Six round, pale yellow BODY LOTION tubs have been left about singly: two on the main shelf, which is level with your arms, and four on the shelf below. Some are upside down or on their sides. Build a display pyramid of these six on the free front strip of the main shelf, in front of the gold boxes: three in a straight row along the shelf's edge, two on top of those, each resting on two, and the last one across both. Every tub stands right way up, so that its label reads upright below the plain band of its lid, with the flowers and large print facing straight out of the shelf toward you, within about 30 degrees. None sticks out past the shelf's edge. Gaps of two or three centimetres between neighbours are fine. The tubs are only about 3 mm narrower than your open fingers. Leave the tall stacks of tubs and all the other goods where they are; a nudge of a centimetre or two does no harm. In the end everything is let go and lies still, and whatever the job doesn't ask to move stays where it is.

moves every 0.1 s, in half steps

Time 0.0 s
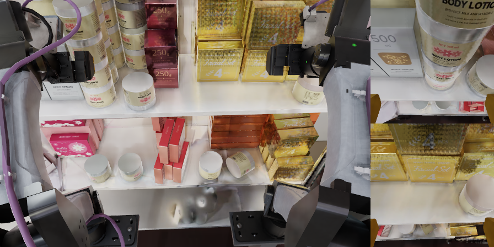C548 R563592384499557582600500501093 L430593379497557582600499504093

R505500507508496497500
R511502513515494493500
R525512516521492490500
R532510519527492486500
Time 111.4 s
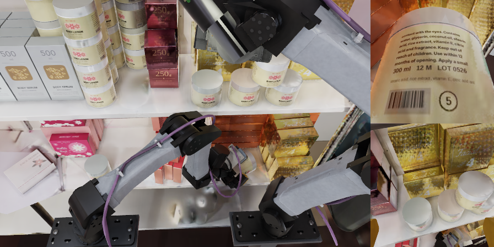C548 R525572377515545588598505481092 L550720392571553546552504415090

L553366533527502466490
R504500498500498504500 L544350520525502466490
R504502498 L541358518523502468490
R506502499 L542360520523502468490
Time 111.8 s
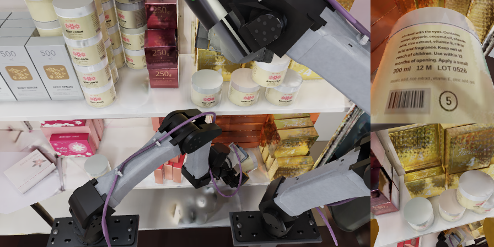C548 R525571376514545588598507481092 L550717391572552546552504415090

L552368529525502466490
R504502498500500502500 L546358520525502466490
R508502497502498504500 L540338506525504466490
R508500497 L540340506525504468490
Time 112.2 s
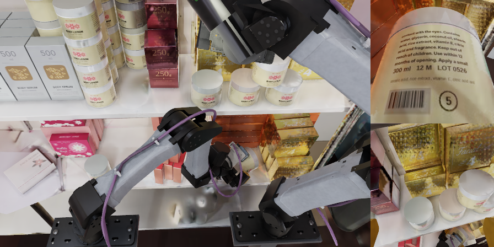C548 R526572376513545588598508482092 L550714390572552546551504414090

R506498497 L547348516525502466490
R500496498 L550364528525502464490
R504500498500500504500 L537356513525502466490
R508502497499498506500 L530342499523504468490
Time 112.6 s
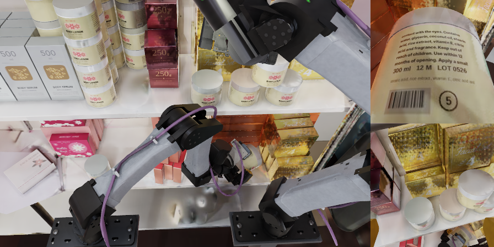C548 R527572376512545588598510482092 L550708388574550546550505414090

R508502497499498506500 L532344503523502468490
R504500496 L545350516525502464490
R504500496501498506500 L543342510525502462490
R506502497501498508500 L529334494523504464490
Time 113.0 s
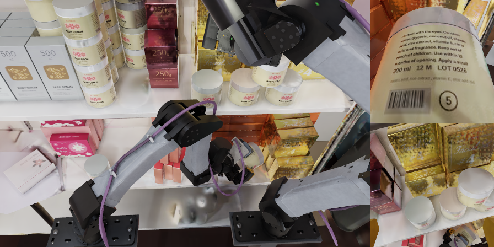C548 R528572375510545589598513482092 L550701386575548545549505413090

R506502497501498506500 L527344494523504466490
R504498498 L538354507523504464490
R502498498502498504500 L538348507525504462490
R506502497501498508500 L525340490523504464490
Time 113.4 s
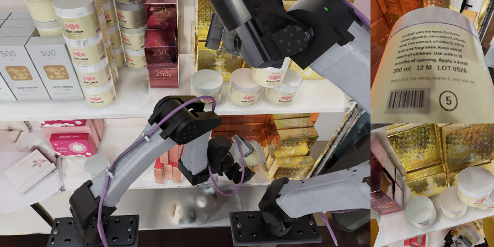C548 R529572374508545589597516483092 L551695383577546545548505412090

R506502497501498506500 L525348492523504466490
R504500498 L534356503523504464490
R502498498501496506500 L532348501523504462490
R504502498501496508500 L519342488523504464490
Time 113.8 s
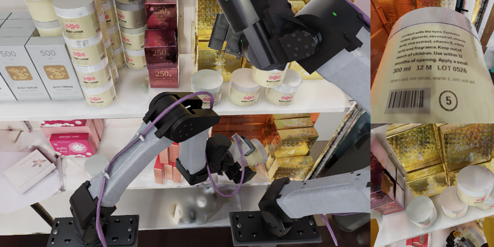C548 R531572374507545589597519483092 L550689380578544544546505412090

R504502496501496506500 L519348490521504464490
R505500494501496508500 L523334486523506462490
R500498498501496506500 L526354496523504462490
R502502498501496508500 L515348485521506464490
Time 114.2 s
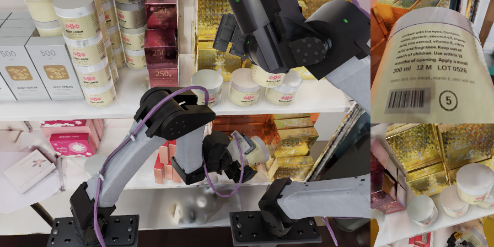C548 R532572373504545589596523484092 L549680376580542543545505411090

R504502496503496510500 L514340477521508462490
R502500496501496508500 L514352481519506464490
R503498494503496510500 L512342479521508462490
R502500496503494512500 L506338474519510462490
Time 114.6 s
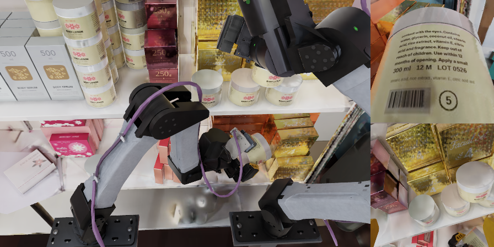C548 R534573372501544590595528485092 L547671372582538542543506410090

R500502498503496510500 L504356478517508465490
R502498496503496510500 L506352476519510464490
R498498496505494512500 L502350474517512463490
R503502494505494516500 L487344467517514465490
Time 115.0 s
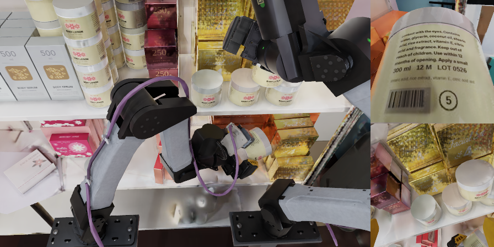C548 R536574370499542591593533486092 L544661369585534542542506409090

R503504494505492516500 L487338469517514463490
R501500492506492519500 L486332475520514460490
R497500494506490519500 L482338480520512460490
R493500493506490519500 L478350482517512461490
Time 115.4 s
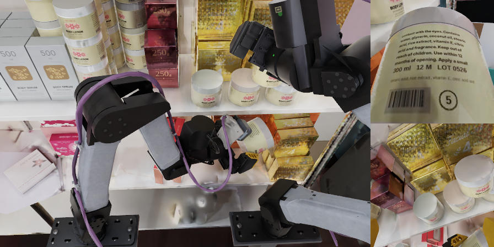C548 R539575369494541591590541487092 L542646365589524539538506408090

R492500495508492519500 L473350492517510461490
R490500495508490521500 L468348497518510459490
R490500495508492521500 L468348499520510460490
R490498497508492521500 L470348499522510460490
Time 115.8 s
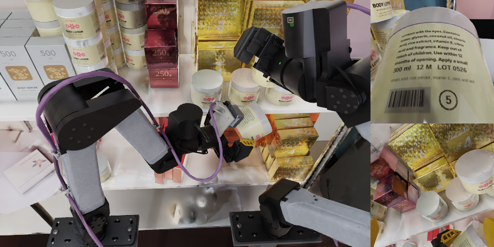C548 R539577367490538592587548490092 L538632366591513538538505408090

R486496499510490523500 L472348502522510460490
R488496499510492523500 L470354501521510462490
R484496501510490525500 L467352507523510462490
R478498500510488525500 L465350513526512460490
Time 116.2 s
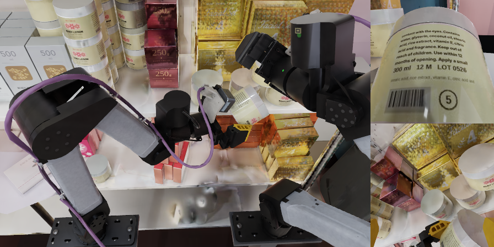C548 R539580367485535592584554493092 L533621369593503538537504407090

R480498502510490525500 L465348515528512460490
R473502506511486529500 L463350527530512460490
R469504511513486533500 L461346537532512459490
R471496509511486529500 L470360521531512463490
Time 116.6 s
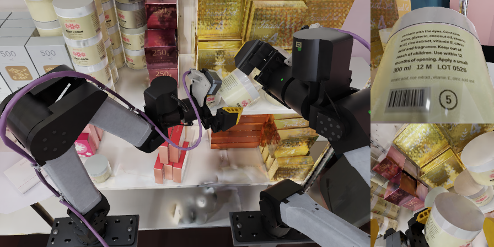C548 R538585368480532593579561495092 L528613377593496538538502407090

R469488507514486527500 L475368514531512465490
R465492515513484529500 L476390522529514470490
R462512523513484531500 L470402542524516474490
R460518527511484529500 L465414555522512476490
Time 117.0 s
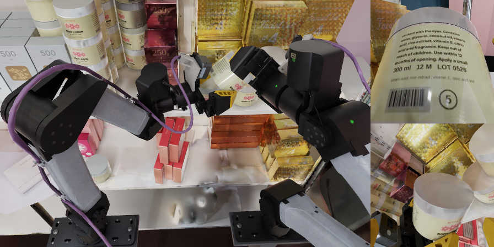C548 R535590370474529592573568499092 L524607385593489535535501406090

R462516525510484527500 L469436553518510479490
R466504523510486525500 L479450536518510481490
R474502522510488523500 L486454527518512483490
R478492516511490517500 L489446515521510486490
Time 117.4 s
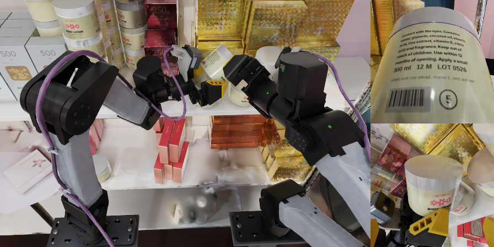C548 R532597374468528591568573502092 L521610394593489534534495406090

R478488516507492515500 L489444511521506486490
R478484518505492510500 L489446507521502488490
R480490520501494510500 L491454509521500490490
R484494519499496508500 L491456509521500490490
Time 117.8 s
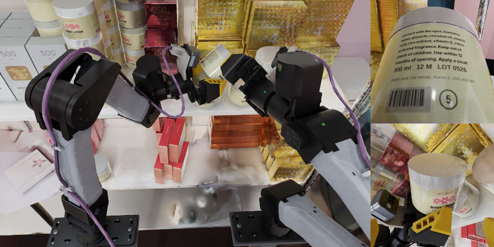C548 R530597376466526590566575503092 L520610396594489533533493406090

R486490519499496508500 L491454507521500490490
R486486521499496506500 L492452503521500490490
R486484523499496506500 L492448501521500490490
R484478523499496506500 L492450501521500490490
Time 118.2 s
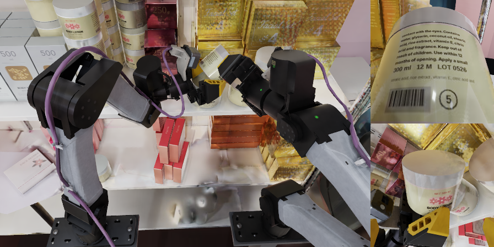C548 R529601378466532588567574499092 L520612397594490534533493406090

R486466521503498506500 L492454501519498492490
R489458515507498509500 L492452501519500492490
R489454509511498509500 L492452501519500492490
R492454505511498509500 L492454501519500492490
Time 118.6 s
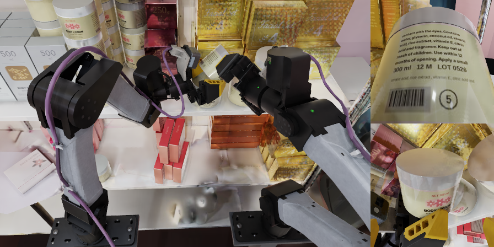C548 R529602380466534588567574497092 L520612397594490534533493406090

R492454505511498509500 L492454501519498492490
R492456505511498509500 L492452501519498492490
R492456505511498509500 L494454501519500492490
R493462505509498507500 L494456499519500492490
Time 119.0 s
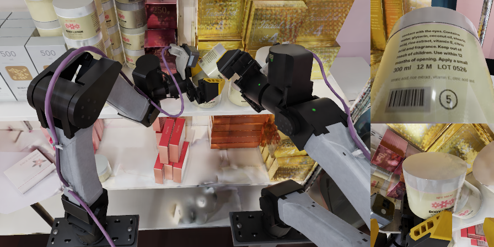C548 R529598380466530589566575500092 L520610397593489535534494406090

R494476503506498505500 L496460496517500491490
R494492501 L499472494512500495490
L501484494506502497490
L500492496
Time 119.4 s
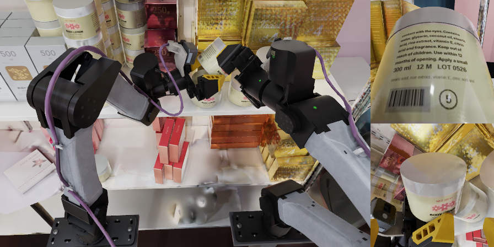C548 R528596381465528589564576501092 L519607397593484533534499406090

L500494498
hold
hold
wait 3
R497498516496500498500
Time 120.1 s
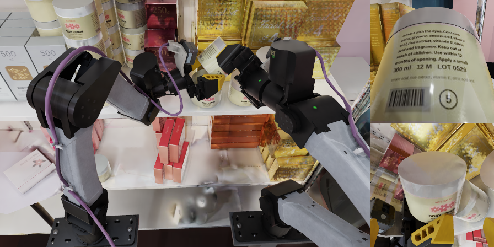C548 R528596381465528589564576501092 L519606397593483532533500406090

R493494532492502497500
R490494547488502495500
R491496551488502495500
R494500546488504497500
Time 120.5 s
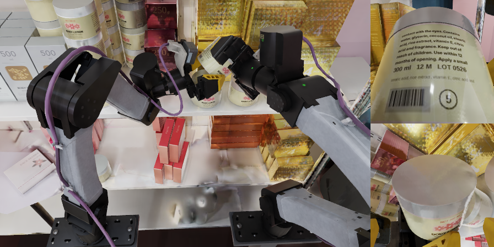C548 R525596388465536586566575496092 L519606397593483532533499405090

R496502540490502497500
R501502534492504497500
R503500530494504497500
R502498528496504498500
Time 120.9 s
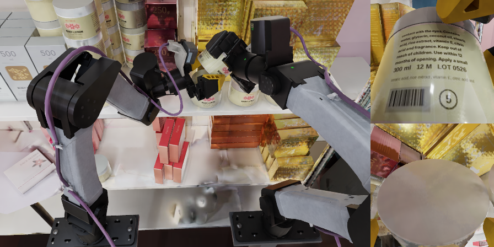C548 R524598394466542584568573491092 L519606397593483532533499405090

R504500528494504497500
R506500521
R508500519
R507500517498504498500
